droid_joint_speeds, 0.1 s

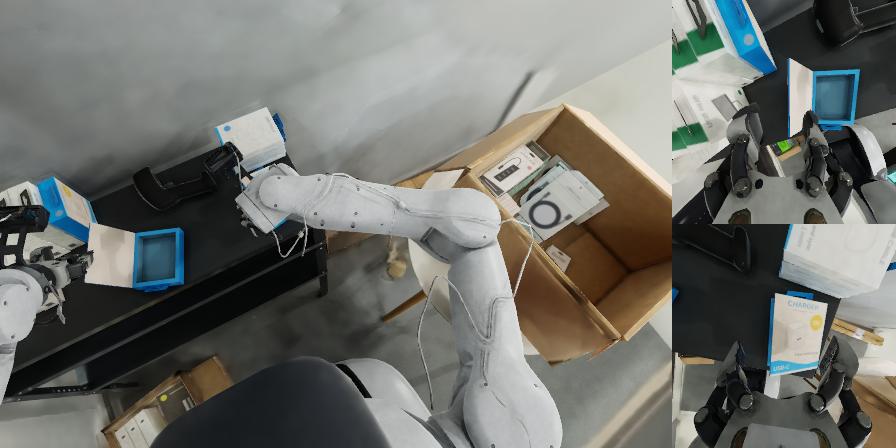R joints 2 -59 8 -88 -21 42 73, 571 -118 84, 54 3 -84, 24 -96 12, 109. L joints -8 -37 -9 -89 8 13 -65, 584 261 154, 56 -12 -82, -37 -92 -12, 54. Camera 165 -83 862, 31 -18 -94, -49 -87 0

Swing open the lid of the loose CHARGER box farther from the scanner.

[0.25, -0.30, -0.46, 0.07, -0.39, 0.14, 0.27, 0.45, -0.11, 0.29, -0.08, -0.42, -0.07, 0.11, -0.15, 0.19]
